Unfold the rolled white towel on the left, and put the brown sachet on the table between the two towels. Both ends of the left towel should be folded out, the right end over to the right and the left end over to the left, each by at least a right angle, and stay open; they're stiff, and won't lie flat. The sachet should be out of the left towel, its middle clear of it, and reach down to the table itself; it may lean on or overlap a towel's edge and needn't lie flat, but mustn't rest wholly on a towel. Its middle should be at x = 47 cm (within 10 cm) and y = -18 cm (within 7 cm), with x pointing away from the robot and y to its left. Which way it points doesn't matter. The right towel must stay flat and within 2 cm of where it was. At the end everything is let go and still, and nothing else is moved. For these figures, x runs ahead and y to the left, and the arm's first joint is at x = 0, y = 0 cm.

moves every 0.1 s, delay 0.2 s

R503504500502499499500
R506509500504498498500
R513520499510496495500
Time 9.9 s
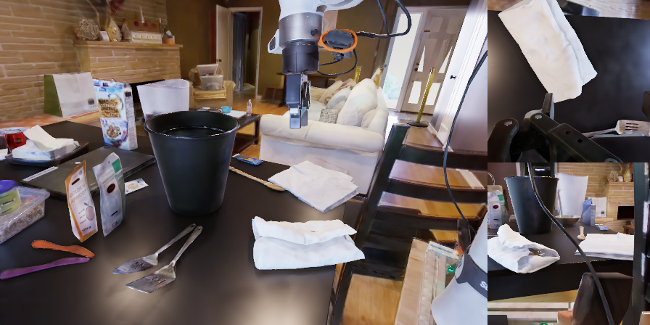C525 R532541387508597478464482409089e613442326

R518529499515494493500
R523536497520493492500
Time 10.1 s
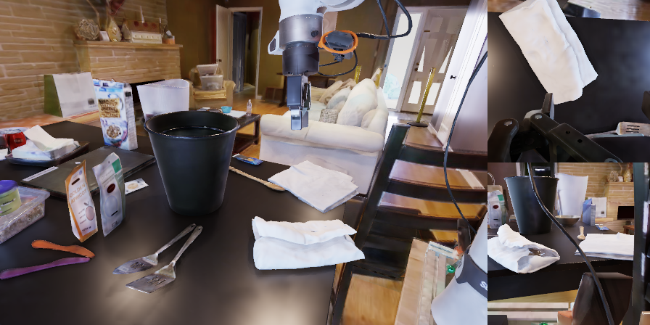C525 R533543387510597479465484408089e613442325

R527538495522492491500
R522526495517495495500
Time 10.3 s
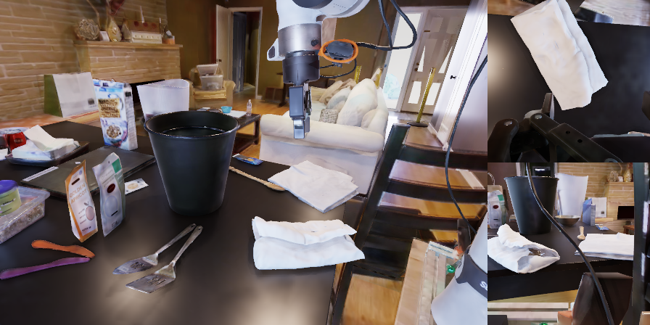C525 R537550387518598490469496405089e613443324

R523526495518495495500
R525527498520494495500
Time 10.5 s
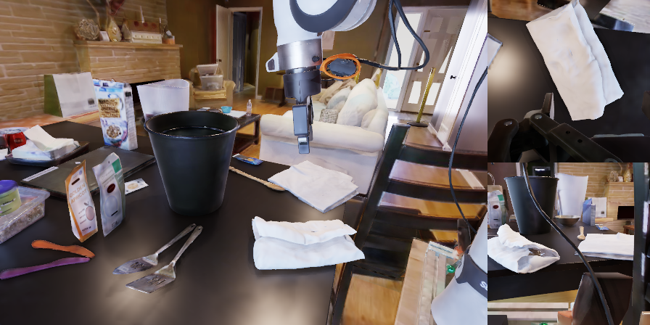C525 R540555386523597499473505404089e614443322

R521520500516495496500
R523525498517494496500
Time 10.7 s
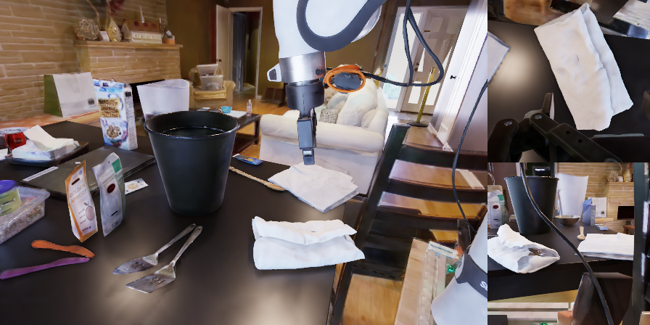C525 R543560386526596508476514404089e615443320

R524527500519494495500
R520521501516495497500
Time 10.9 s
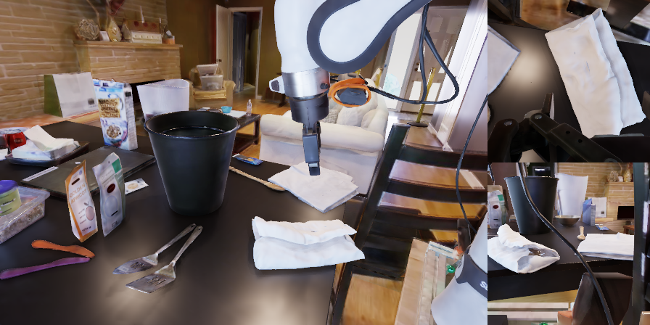C525 R545563385528595513479519404089e616443319

R521525499517494496500
R523527500519493495500
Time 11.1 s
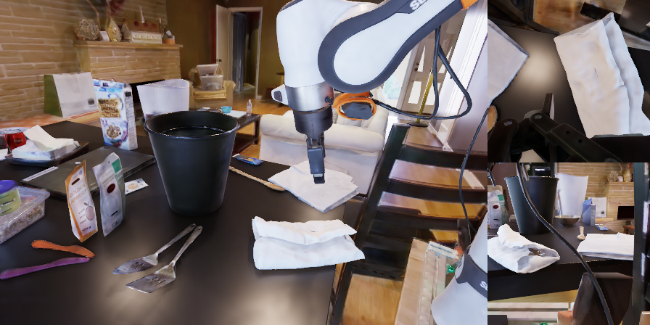C525 R548567385531592522483528406089e615443318

R518520501515495496500
R520525499516495495500
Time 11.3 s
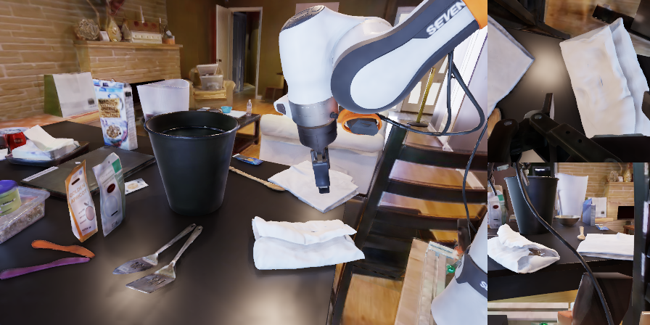C525 R552572385534588533489538408089e614443316

R521529500518494494500
R516524501514495496500
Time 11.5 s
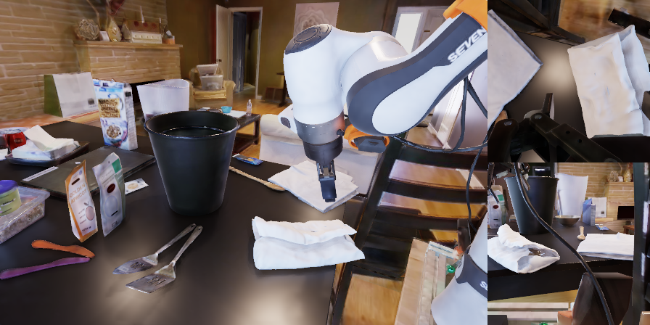C525 R554574384536586538491543410089e614443316

R516529499514494495500
R515529500514494495500
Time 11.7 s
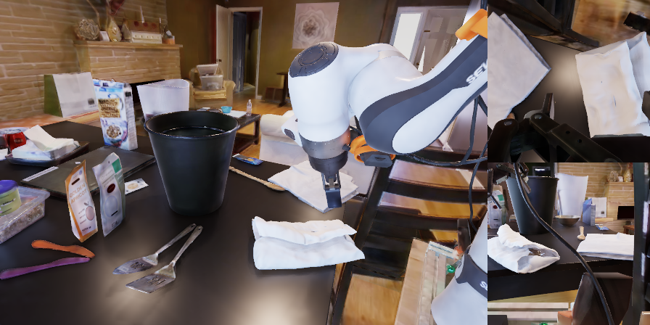C525 R558578385537580547496552415089e611443316

R513527500513495496500
R512527498510496496500
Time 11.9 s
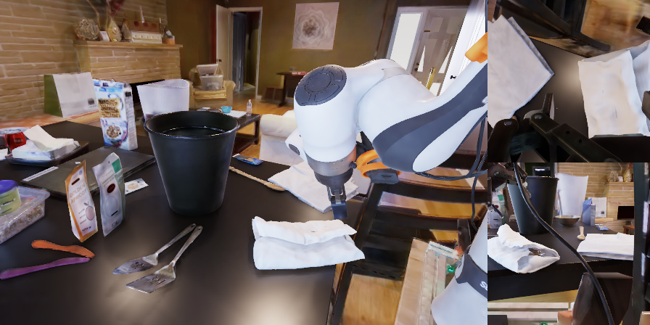C525 R561582385538573556502560420089e607443317

R510524498509496497500
R508520500508497497500
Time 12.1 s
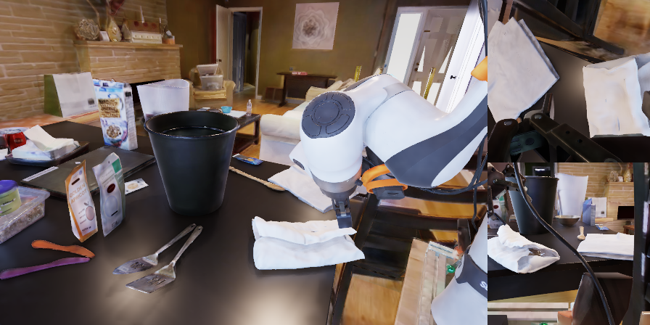C525 R563586384538570561506564423089e602443320

R508516501507498497500
R507512502507499497500
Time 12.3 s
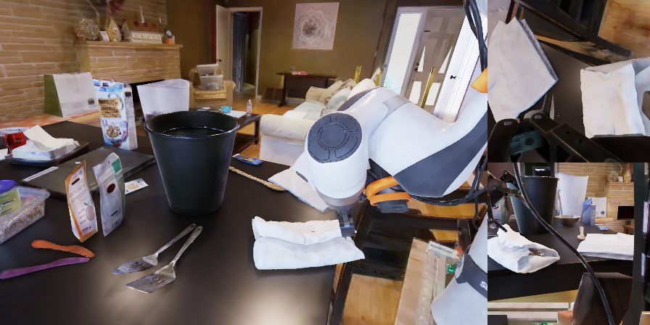C525 R564589384538568563507566425089e599443322

R505508503506499498500
R503507503506499498500
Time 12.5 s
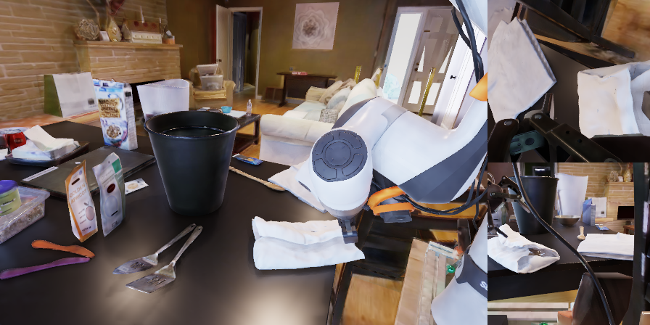C525 R565591383538566565509567427089e596443324

R503506504506499498500
R502506504506499498500
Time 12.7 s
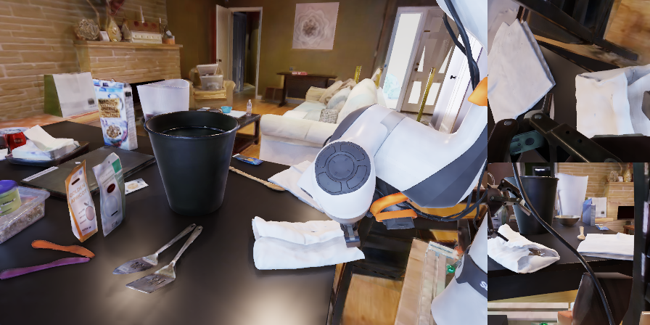C525 R566592383539564567510569428089e594443326

R501505504506499498500
R499503504504499499500
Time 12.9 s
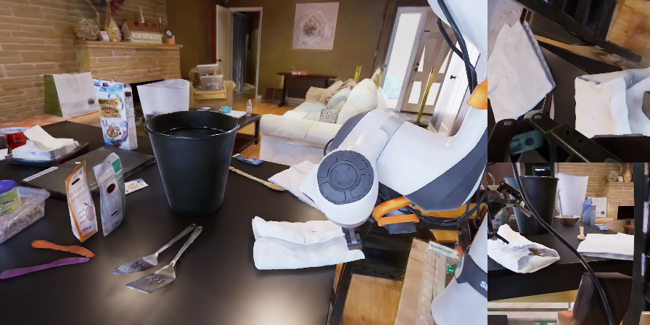C525 R568593383539562568512570430089e592443328

R497501504503499499500
R496499505
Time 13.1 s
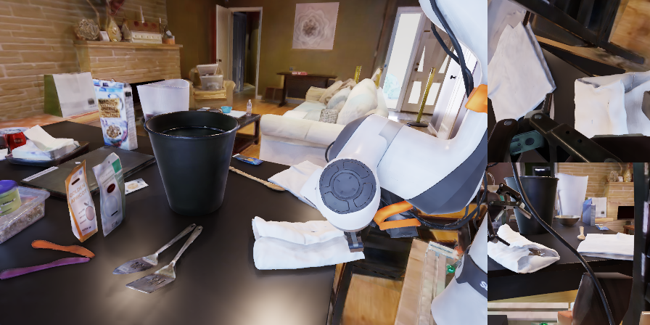C525 R568594383539561569513571431089e590444329

R496498506503500500500
R496498506503500500500
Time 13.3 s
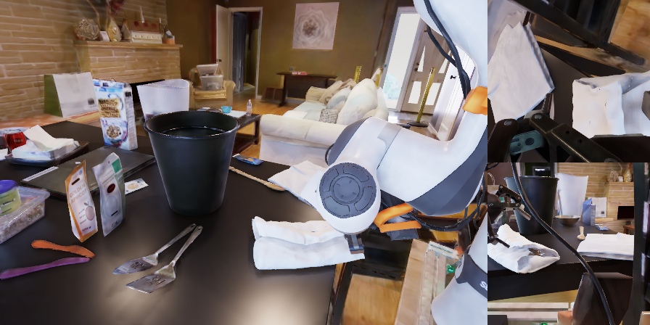C525 R568595383539561569513571431089e589444330

R497498505
R497498505
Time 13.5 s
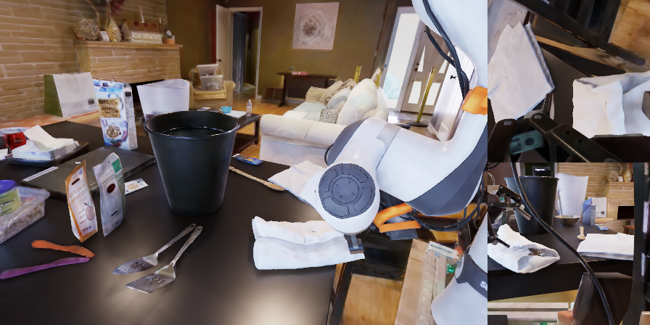C525 R568595383539561569513571431089e589444330

R497498505
R497498505
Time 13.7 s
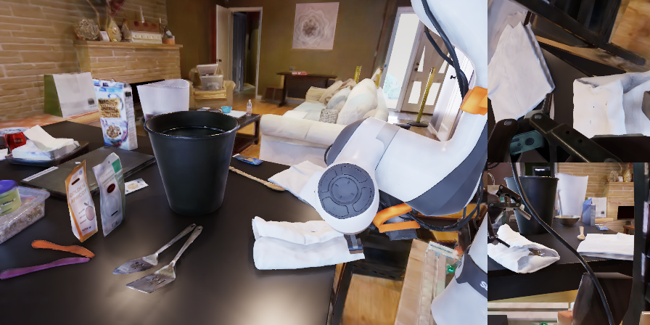C525 R568595383539560569513571431089e589444330

R497498505
R497498504
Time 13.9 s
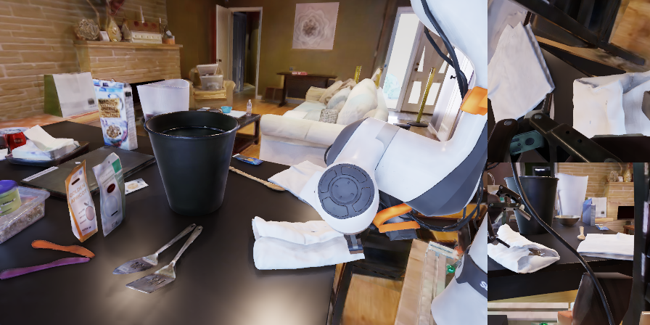C525 R568594383539560570513572431089e589444331

R498499502
hold
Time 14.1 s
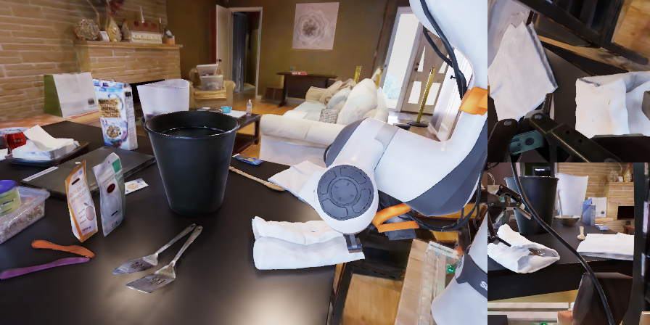C525 R567594384539559571513572432089e588444331

hold
hold
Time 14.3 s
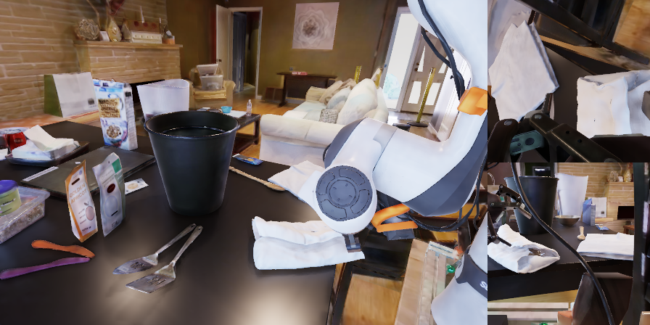C525 R567594384539559571513572432089e588444331

hold
R502502503
R504504505
R507508510
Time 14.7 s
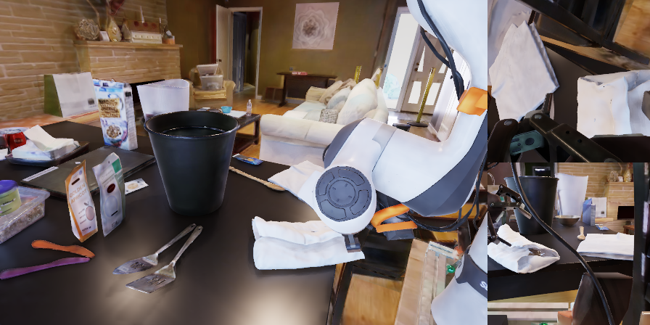C525 R567594384539559571513573432089e588444331

R510512514
R511515516
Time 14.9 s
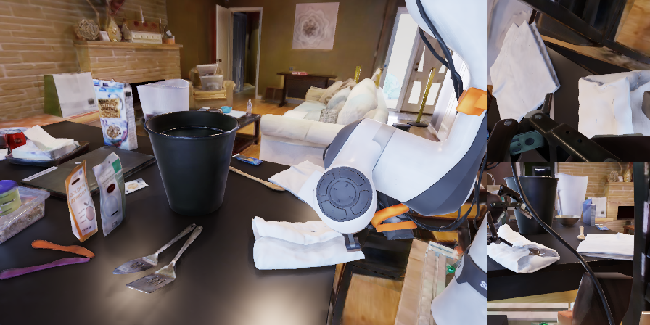C525 R567595385538559571513573433089e587445332

R512516516
R509513512
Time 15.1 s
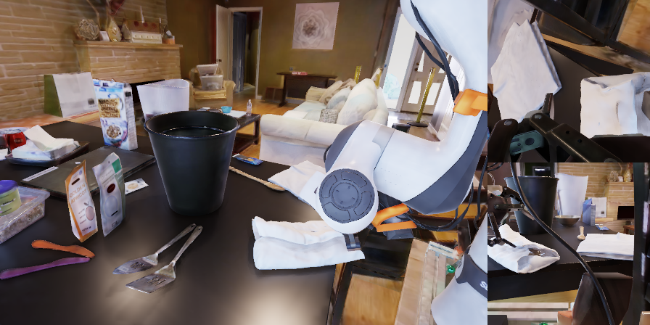C525 R569596388538558572514573433089e586445335

R507509508
R504503505
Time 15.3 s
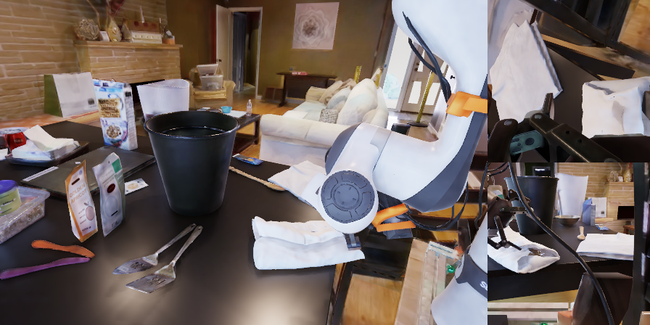C525 R570598390538558572513573433089e585446338

R502499503
R502495503
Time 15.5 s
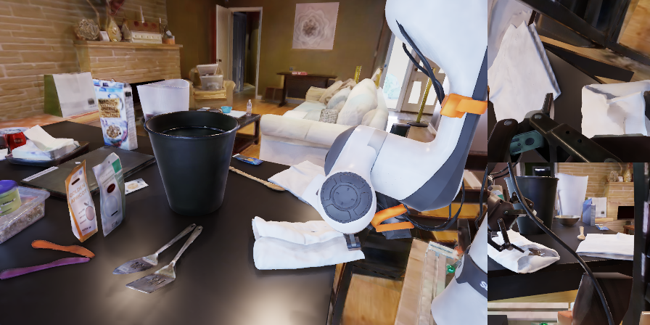C525 R571599391539559571513573433089e584446340

R502492504498500500500
R502489506497500500500
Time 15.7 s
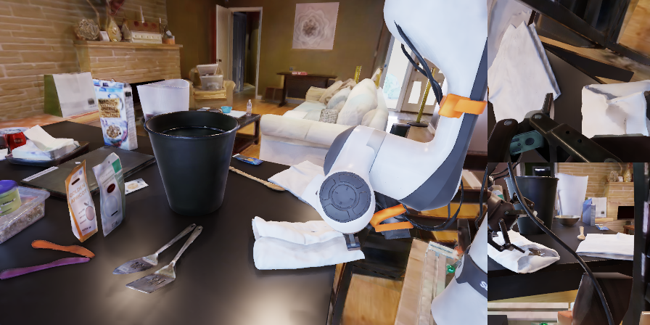C525 R571599391539559571513573433089e584446340

R502486508495499500500
R501483509493499500500
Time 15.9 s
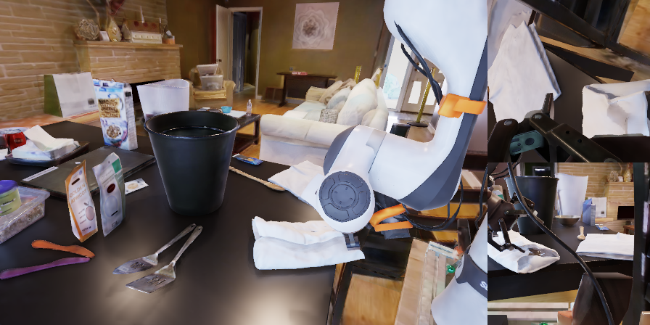C525 R571598392539559571513573433089e585446339

R500481509491499501500
R500479510490499501500
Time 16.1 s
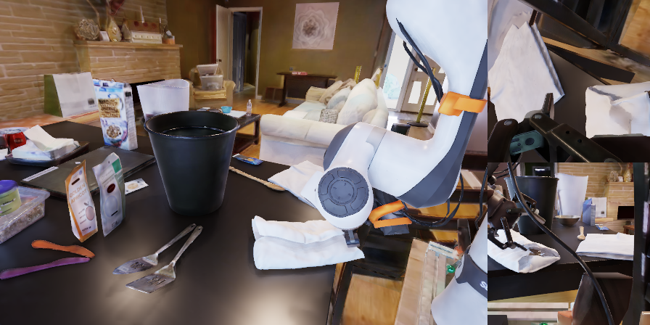C525 R571597394539560570514571431089e587445338

R500477511489498502500
R500476514488498502500
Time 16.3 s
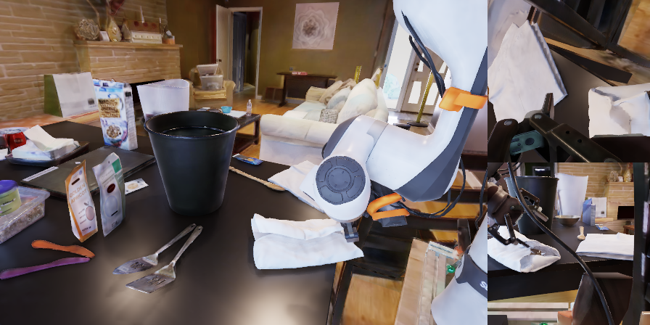C525 R570595395540562568514569429089e589445336

R500475517488498503500
R498476522487497503500
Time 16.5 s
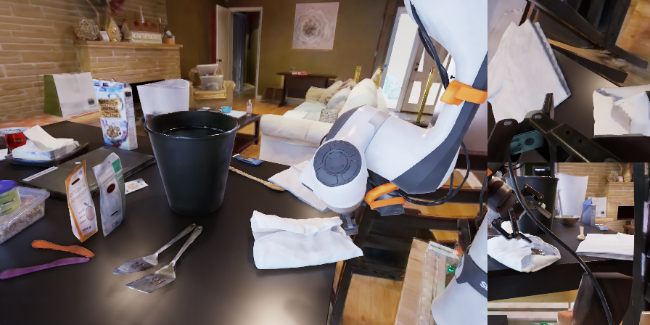C525 R570592399539565565515565425089e594443332

R496477526486497503500
R494481533484497503500
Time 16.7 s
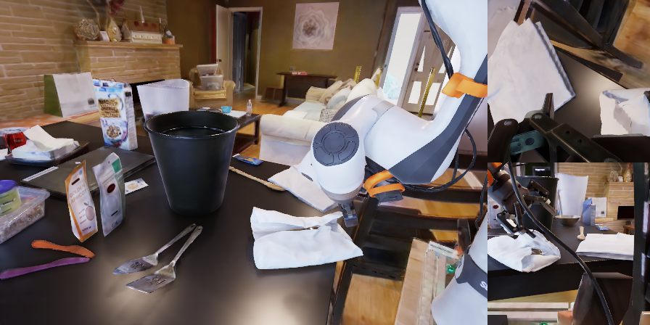C525 R571590401539568562515562423089e596443331

R492485537483497504500
R490493542483496504500
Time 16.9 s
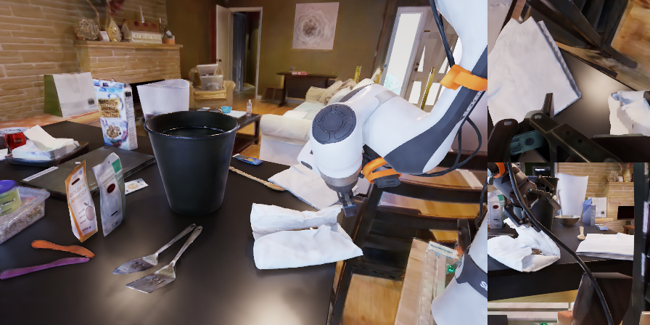C525 R571587406539572558516557419089e599443330

R489500544482496504500
R489505532486497504500
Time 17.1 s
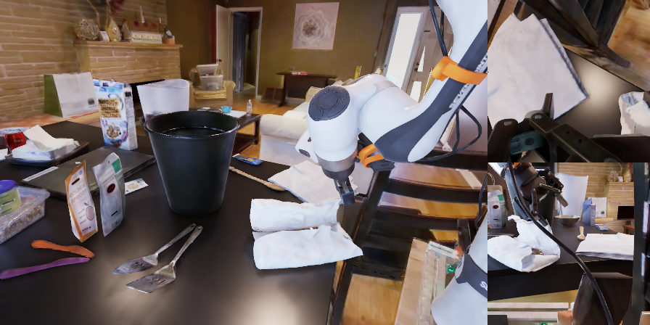C525 R570584414538577552516549415089e600443331

R488514532485497504500
R486521534484497504500
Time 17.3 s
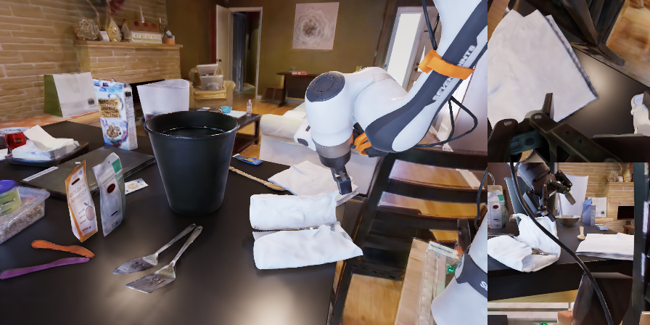C525 R570584420537580547516544412089e599443335

R487519529486497504500
R487524533486497504500
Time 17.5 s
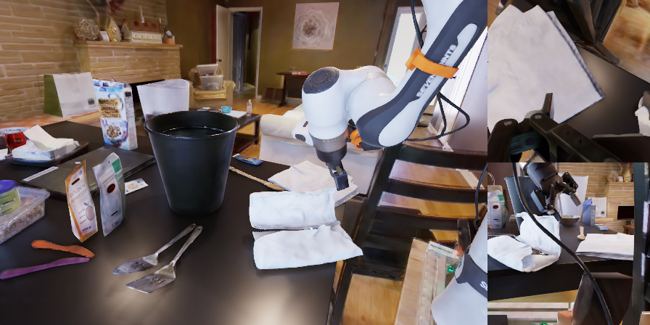C525 R570586422537582543516540410089e598444339

R486528534485497504500
R487523527488497504500
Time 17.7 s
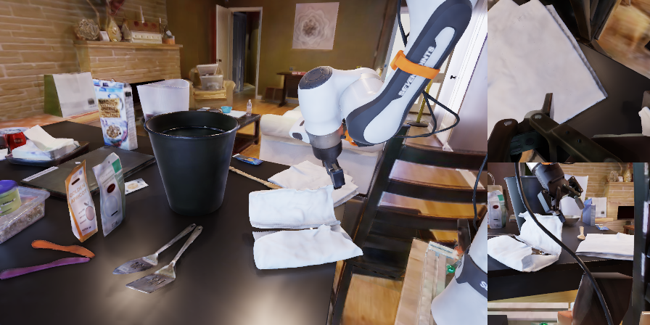C525 R569588427537585538516534407089e596445344

R487526527489497504500
R487528526489497505500
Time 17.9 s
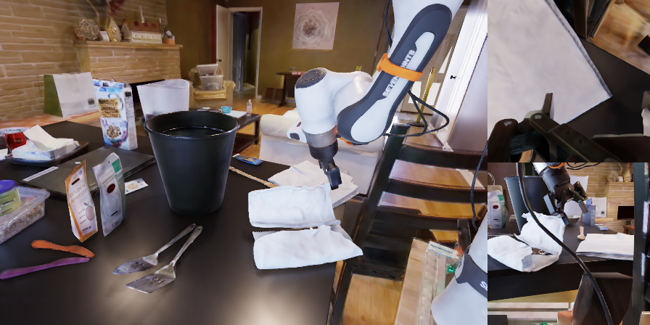C525 R569592431537588532516527405089e593447350

R488521520488497505500
R489513516487498505500
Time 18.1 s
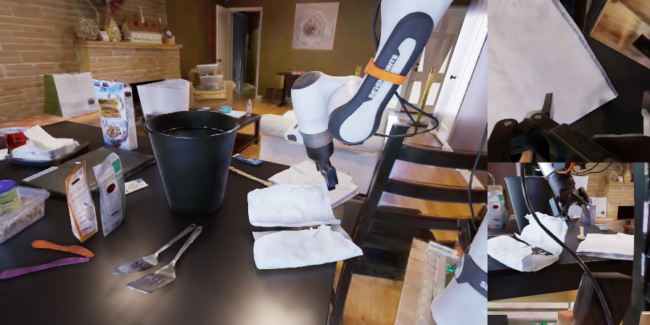C525 R568596433536589527517523404089e591449355

R488494500486498504500
R487476486485498503500
